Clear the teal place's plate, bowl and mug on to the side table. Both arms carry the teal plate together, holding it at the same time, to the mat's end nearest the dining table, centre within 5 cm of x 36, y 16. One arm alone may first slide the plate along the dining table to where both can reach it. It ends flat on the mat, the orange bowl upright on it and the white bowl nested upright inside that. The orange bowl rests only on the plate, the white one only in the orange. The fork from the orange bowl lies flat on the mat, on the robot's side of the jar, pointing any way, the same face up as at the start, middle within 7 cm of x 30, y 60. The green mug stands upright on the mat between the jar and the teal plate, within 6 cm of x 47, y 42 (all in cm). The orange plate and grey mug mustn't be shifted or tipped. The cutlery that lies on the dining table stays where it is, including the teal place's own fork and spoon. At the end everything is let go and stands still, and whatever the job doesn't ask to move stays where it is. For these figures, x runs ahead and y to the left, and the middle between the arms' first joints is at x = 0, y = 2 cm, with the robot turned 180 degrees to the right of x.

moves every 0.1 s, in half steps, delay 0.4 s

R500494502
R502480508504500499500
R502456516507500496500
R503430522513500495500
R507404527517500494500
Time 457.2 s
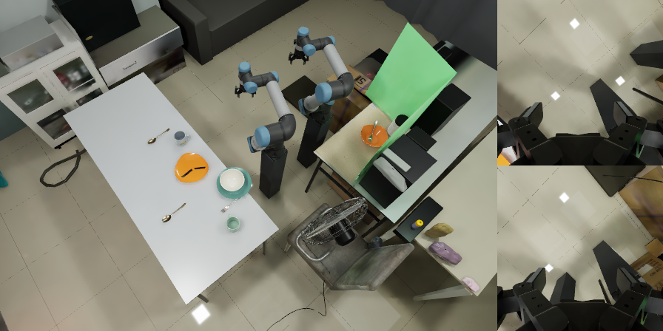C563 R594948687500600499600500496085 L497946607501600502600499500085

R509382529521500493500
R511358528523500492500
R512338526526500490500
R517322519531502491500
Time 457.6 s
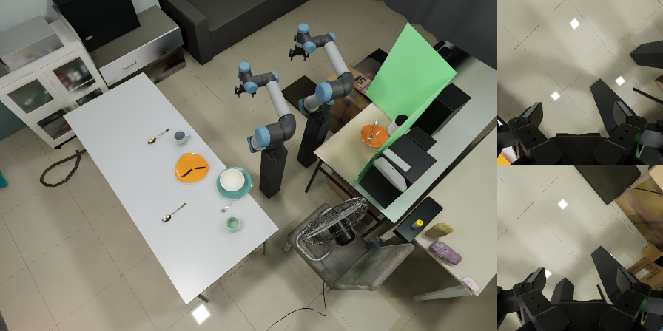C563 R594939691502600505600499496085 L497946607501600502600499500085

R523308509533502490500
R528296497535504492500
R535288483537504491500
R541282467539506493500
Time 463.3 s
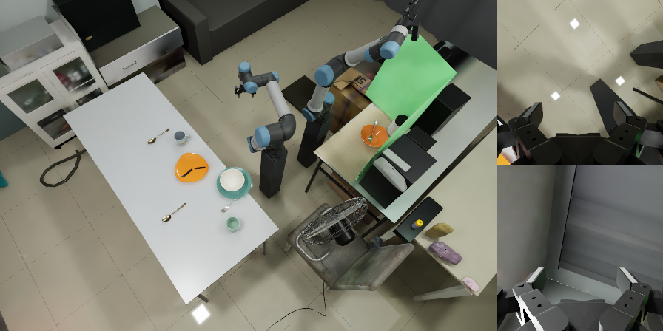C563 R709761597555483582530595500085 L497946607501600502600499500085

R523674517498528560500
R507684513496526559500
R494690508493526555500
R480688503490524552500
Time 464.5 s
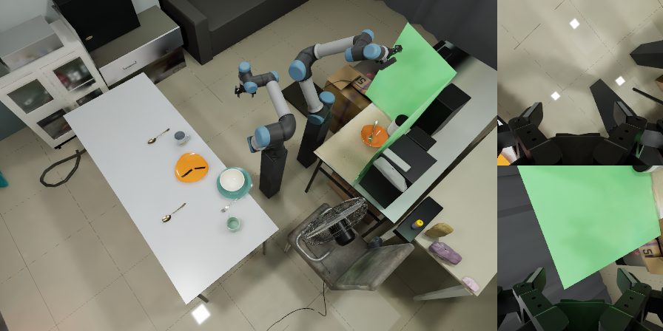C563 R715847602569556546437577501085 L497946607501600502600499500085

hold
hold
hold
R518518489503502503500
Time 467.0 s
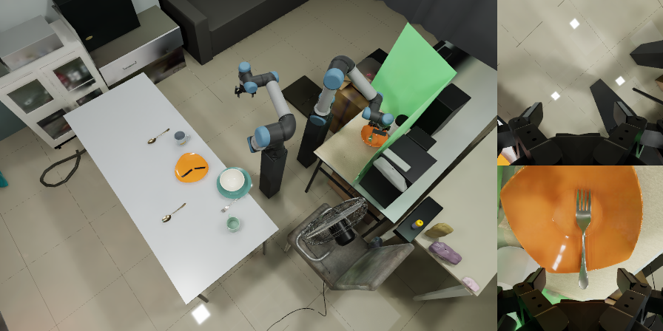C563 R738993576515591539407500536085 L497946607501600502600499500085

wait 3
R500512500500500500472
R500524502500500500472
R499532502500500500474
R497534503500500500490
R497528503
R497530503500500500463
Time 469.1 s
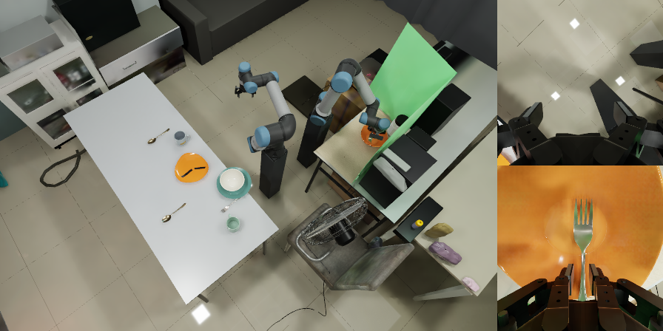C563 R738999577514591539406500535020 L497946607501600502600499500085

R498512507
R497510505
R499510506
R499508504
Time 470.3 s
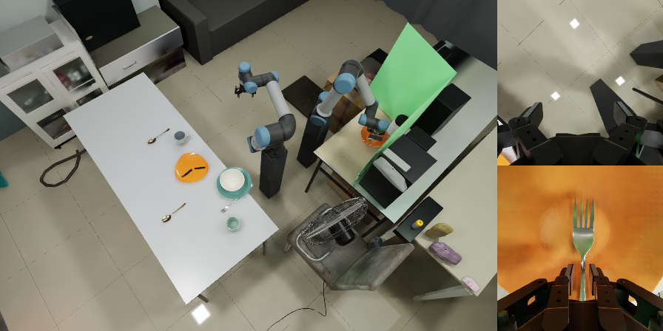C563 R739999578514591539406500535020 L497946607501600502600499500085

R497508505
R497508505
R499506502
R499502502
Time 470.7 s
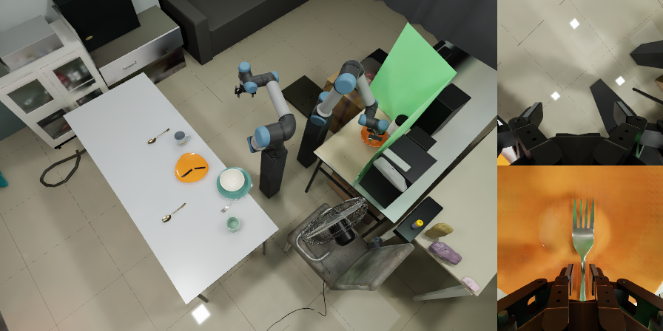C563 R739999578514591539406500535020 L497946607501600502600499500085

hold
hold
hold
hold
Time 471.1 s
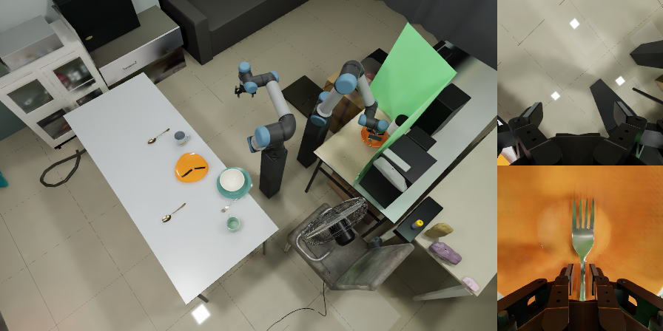C563 R739999579514591539406500535020 L497946607501600502600499500085

hold
R498502500500500500480
R498500500500500500480
R498500500500500500482
R500500500500500500495
R500500500500500500494
R500500500500500500494
hold
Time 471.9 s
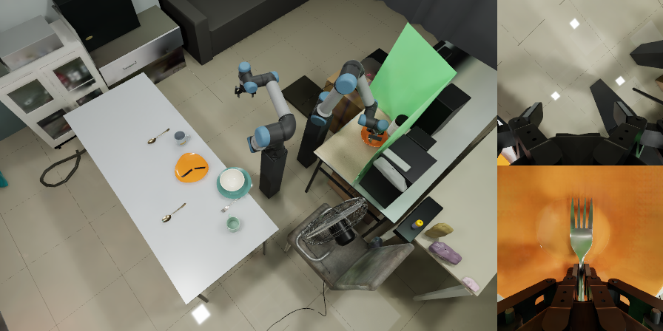C563 R738999579514591539406500535006 L497946607501600502600499500085

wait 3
R500488500
R500476500
R502466500
R502464500
R504464499
R504470499
R504470499
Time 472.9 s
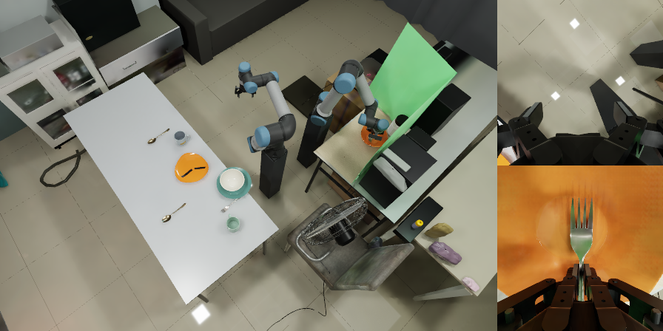C563 R738999579514591539406499535006 L497946607501600502600499500085

R504468499
R503462497
R503462497
R504462499
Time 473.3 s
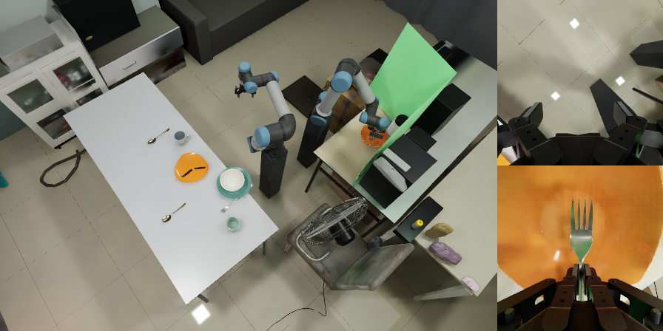C563 R738999579514591539406499535006 L497946607501600502600499500085

R504468499
R504480499
R503490497
R503496497
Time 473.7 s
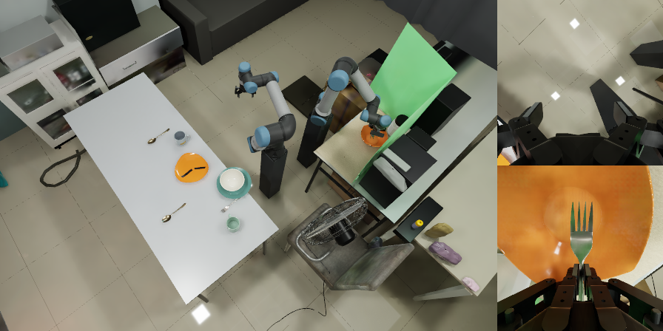C563 R738999579514591539406499535006 L497946607501600502600499500085

R503496497
R504496499
R504496499
hold
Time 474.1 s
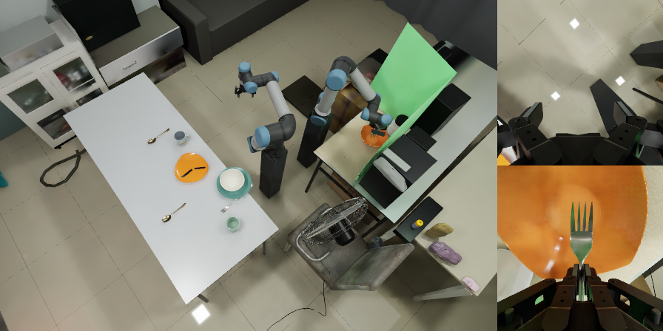C563 R738999579514591539406499535006 L497946607501600502600499500085

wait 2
R504500507498498500494
R516506531491494506494
R530514565482486512494
R542518597473480515494
R545518619466474514494
R544514629462474511494
R540510630462474505494
R533506620465478500494
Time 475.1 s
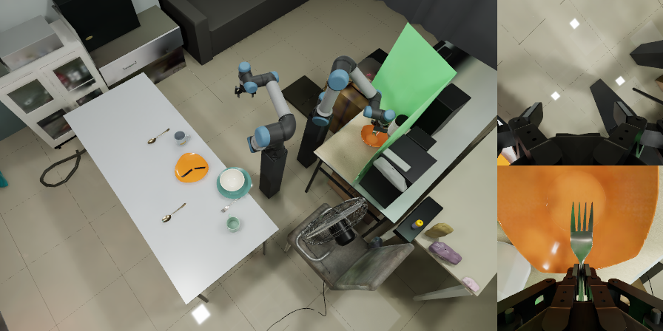C563 R742999586508594533405497530006 L497946607501600502600499500085

R524502599472482496494
R512502565481488496494
R503500528491494498494
R498502507
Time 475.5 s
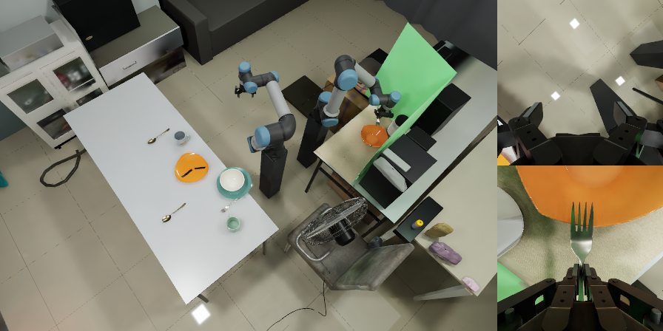C563 R750999609499599511401497515006 L497946607501600502600499500085

hold
hold
hold
hold
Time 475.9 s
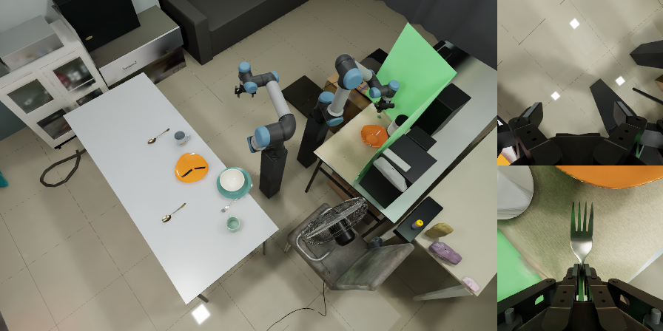C563 R753999619500600500400500508006 L497946607501600502600499500085

hold
R500512500
R500524500
R500534500
R498536500
R498532500
R498532500
R498534499
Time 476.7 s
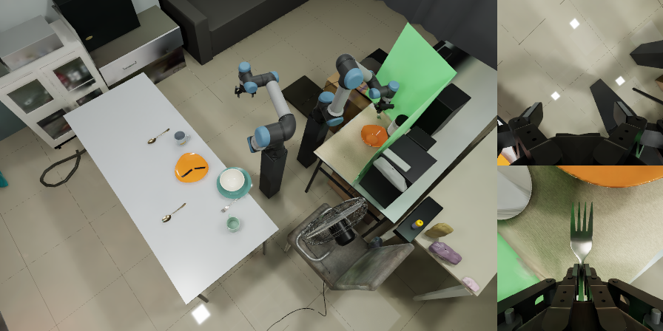C563 R753999619500600500400500508006 L497946607501600502600499500085

R498538499
R498538499
R500536500
R498530500
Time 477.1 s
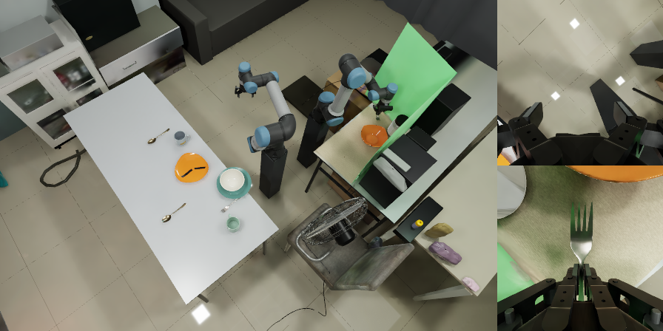C563 R753999619501600500400501508006 L497946607501600502600499500085

R498532500
R498534499
R498532499
R498518499500500502514
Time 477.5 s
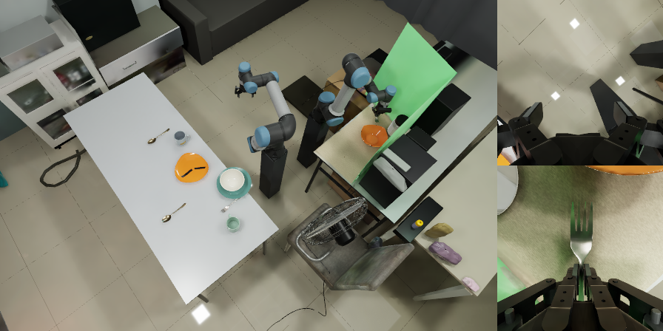C563 R753999619501600500400501508006 L497946607501600502600499500085

R498508499500500502511
R498504500500500502511
R500504500
R500504500
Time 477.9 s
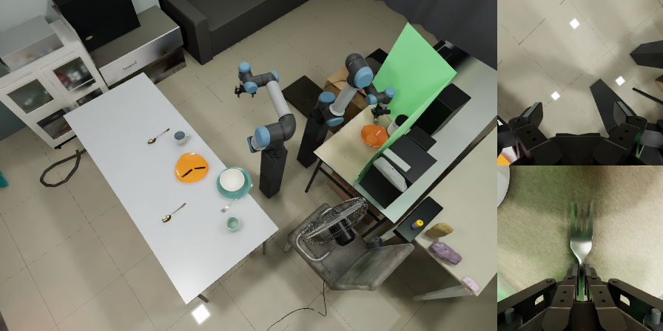C563 R753999619501600500400501508006 L497946607501600502600499500085

hold
hold
hold
hold
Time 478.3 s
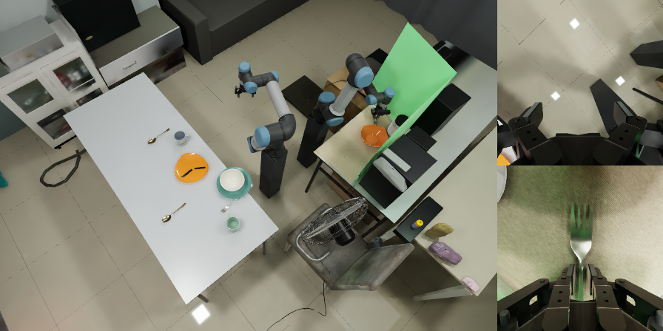C563 R753999619500600500400500508016 L497946607501600502600499500085

hold
R500488500
R500476500
R500466500
R502464500
R502464500
R502462500
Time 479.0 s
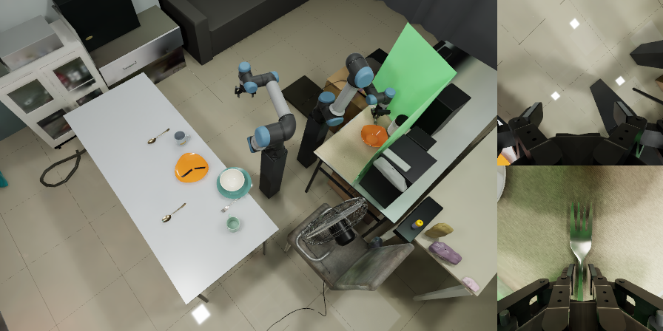C563 R753999619499600500400499508016 L497946607501600502600499500085

R502462500
R502462501
R502464501
R502462501
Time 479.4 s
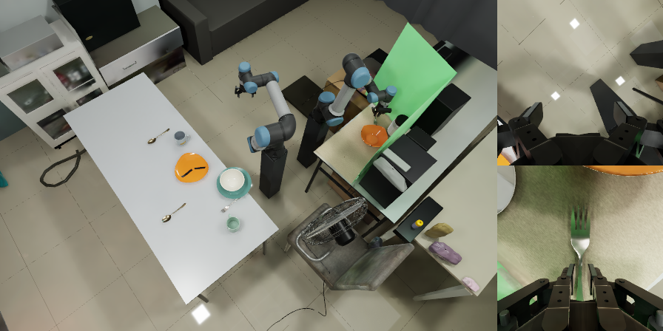C563 R753999619499600500400499508016 L497946607501600502600499500085

R502474500
R502486500
R500496500
R500496502
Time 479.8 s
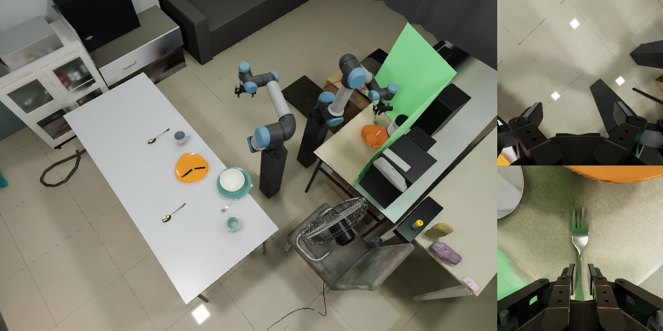C563 R753999619499600500400499508016 L497946607501600502600499500085

hold
hold
hold
hold
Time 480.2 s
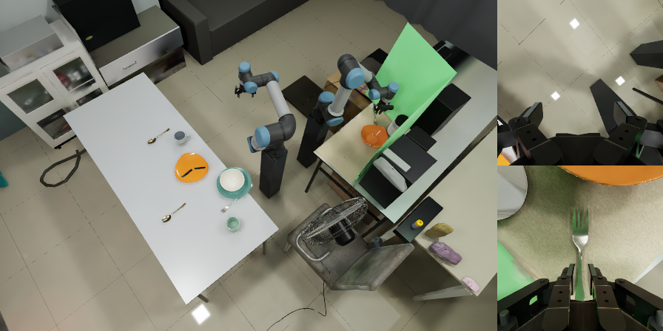C563 R753999619499600500400499508016 L497946607501600502600499500085

R498500499498498500500
R493504496494490501500
R483508490489476505500
R473510484482460509500
R466510479477448514500
R463510474471440517500
R461508468468432522500
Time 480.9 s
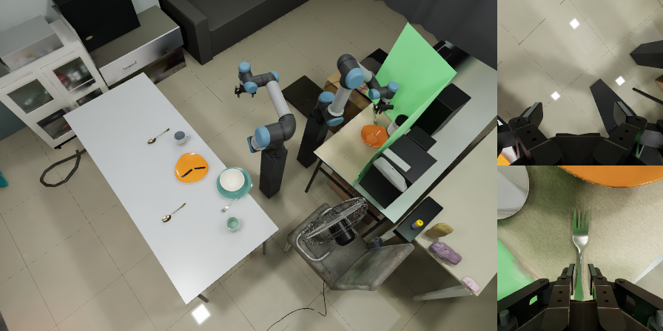C563 R752999619499600498400499504016 L497946607501600502600499500085

R462502464467426524500
R464496463466420529500
R468492462465418533500
R475486463466418537500
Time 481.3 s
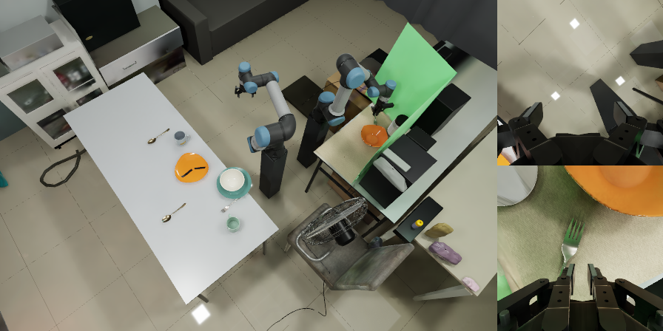C563 R746999615494598482404489473016 L497946607501600502600499500085

R479482464466422537500
R486478466468428537500
R491478471470434536500
R496476476473442533500
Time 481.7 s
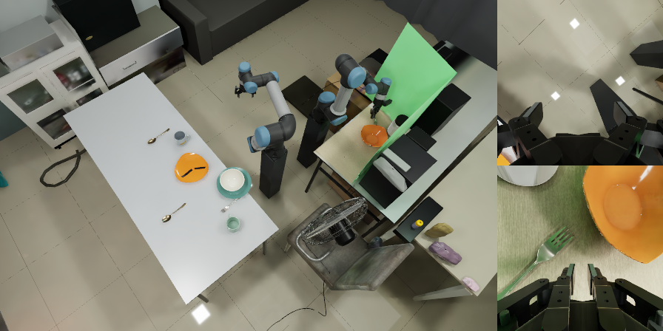C563 R740999609491590458432463436016 L497946607501600502600499500085

R498480482476452528500
R499484486482464521500
R500490492489478515500
R499496496496490507500
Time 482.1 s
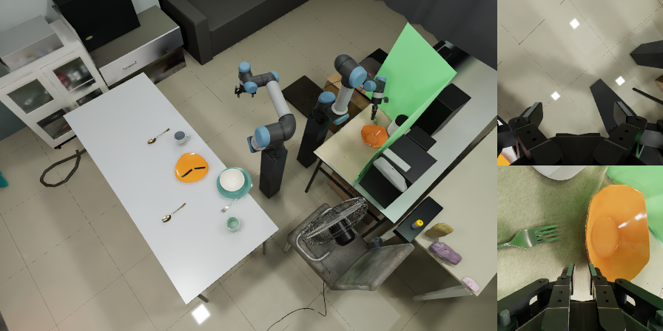C563 R738999603496578438476439425016 L497946607501600502600499500085

hold
hold
hold
hold
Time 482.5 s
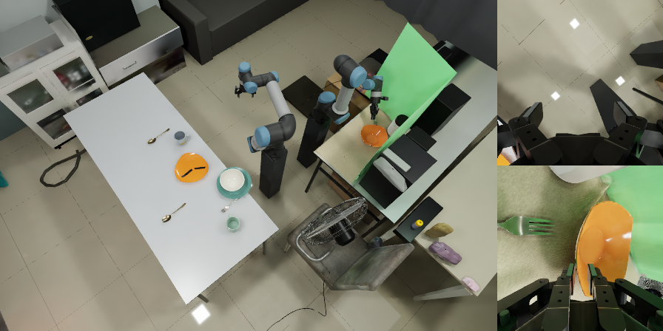C563 R738999601500571430499430429016 L497946607501600502600499500085

L493502498500496500500
L474512488496484501500
L446524472495466503500
L416538450491446504500
L394550427487430505500
L379562400485416506500
L374570372481404507500
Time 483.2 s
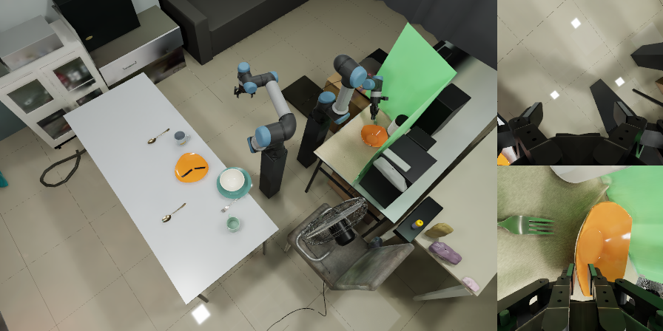C563 R738999601500571430500430429016 L494947606500600501600499506085

L376576345482396509500
L386582320479392507500
L405584297477390508500
L428586279477388508500
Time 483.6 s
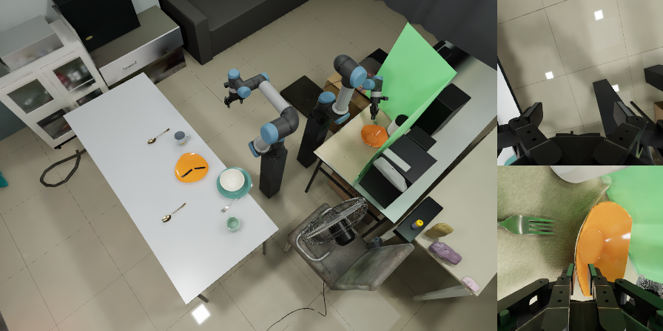C563 R738999601500571429500429429016 L475956592498600493588505548085

L455584272475390508500
L482582272477394506500
L507576284476402504500
L528568302478412503500
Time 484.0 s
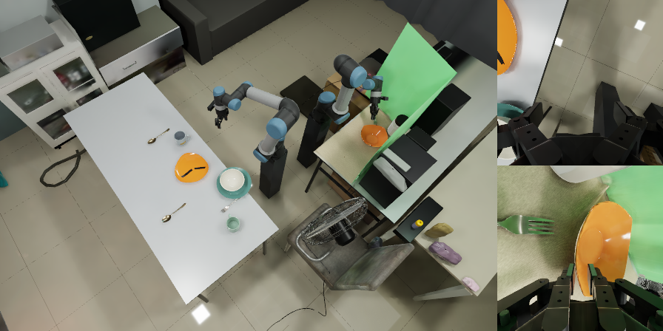C563 R738999601500571429500429429016 L456970560503598480537518591085

L541560328480424503500
L546550359484438502500
L541538397488454501500
L530524437492472500500
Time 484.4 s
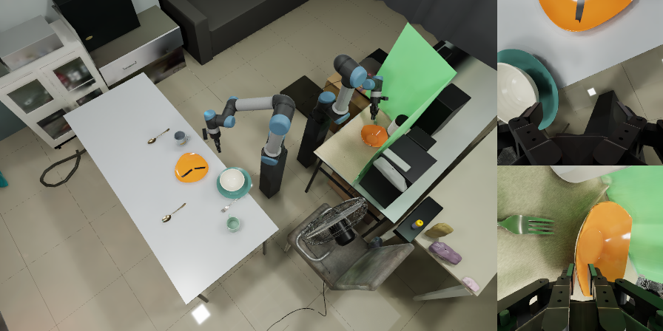C563 R738999601500571429500429429016 L452984520515595471474532591085

L514512472496486499500
L506506492
L502504500
hold
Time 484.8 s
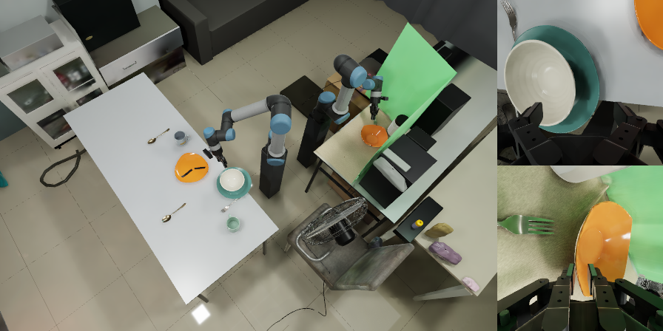C563 R738999601500571429500429429016 L459992496525592469443539572085

hold
hold
hold
R500510492500500500505 L501504498500500500485
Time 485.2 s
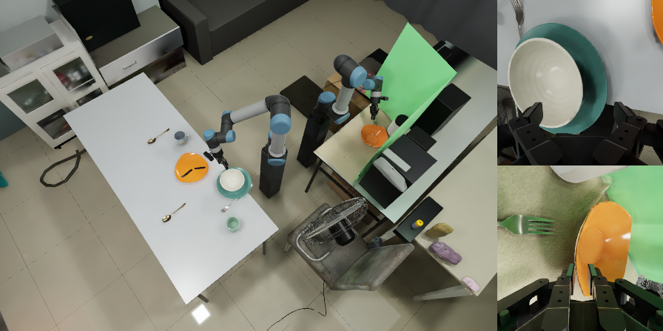C563 R738999601500571429500429429016 L460993494526592469440540569085

R499520486500500500505 L501506498500500500485
R498528482500500500505 L501508496500500500486
R499524486 L501508496
R500522484 L501512494500500498476
R502522481 L501514494500500498476
R501524479 L501514494500502500476
